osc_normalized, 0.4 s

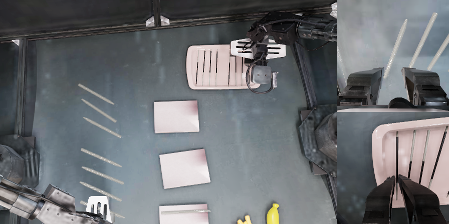R 262 -266 15, 0 0 -100, 15 99 0, 2. L -182 173 58, -1 -2 -100, 100 -7 -1, 28. Camera -184 14 937, 32 -2 -95, -10 -100 -1

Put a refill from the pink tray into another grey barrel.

[0.000, 0.000, 0.000, 0.000, 0.000, 0.000, 1.00, -0.005, 0.047, -0.037, -0.007, 0.002, -0.214, 0.09]
